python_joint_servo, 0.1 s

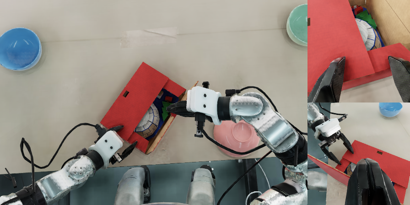R joints -59 -69 22 -20 70 48 47, 259 -34 219, 12 89 -44, 99 -14 -1, 0. L joints -35 96 -65 -44 -65 1 8, 222 77 71, 54 -67 -52, -78 -63 -1, 53. Camera 140 12 826, 22 -1 -98, -5 -100 0
right.servo_j([-1.035, -1.196, 0.376, -0.351, 1.223, 0.834, 0.819])
right.gripper.move(0.000)
left.servo_j([-0.611, 1.670, -1.142, -0.768, -1.132, 0.017, 0.132])
left.gripper.move(0.053)

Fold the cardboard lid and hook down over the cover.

right.servo_j([-1.022, -1.178, 0.391, -0.353, 1.201, 0.817, 0.804])
left.servo_j([-0.611, 1.671, -1.144, -0.771, -1.133, 0.027, 0.137])
